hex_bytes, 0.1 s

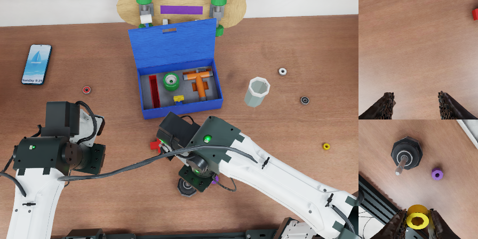R 45 714 143, 0 100 -1, 61 1 79, 18. L -227 722 187, 3 97 23, 98 2 -20, 42. Camera 891, -1 93 37, 100 1 0

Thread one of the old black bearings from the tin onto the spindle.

8337E381480080A7D5FFF80380D8007F87FB80A8AF
